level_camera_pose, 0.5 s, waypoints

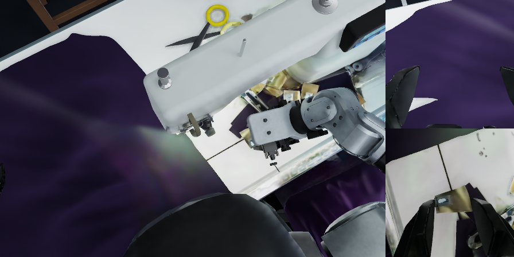R 117 662 152, -55 83 -6, -24 -9 97, 37. L -368 616 76, -10 61 78, 99 -4 15, 82. Camera 723, 0 97 24, 100 0 0
R529666288445583494476491597037 L408654269490561578599496515082

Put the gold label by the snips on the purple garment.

R486667260430568479471498596000
